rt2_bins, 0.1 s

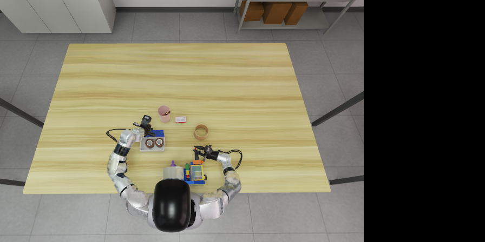R 296 -104 66, 39 90 -18, -92 39 0, 16. L 393 145 167, 59 -20 -79, 32 95 0, 0. Camera 14 -26 1101, 40 0 -92, 0 -100 0

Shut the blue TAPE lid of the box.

0 128 128 128 126 128 128 231 129 128 126 128 128 128 255
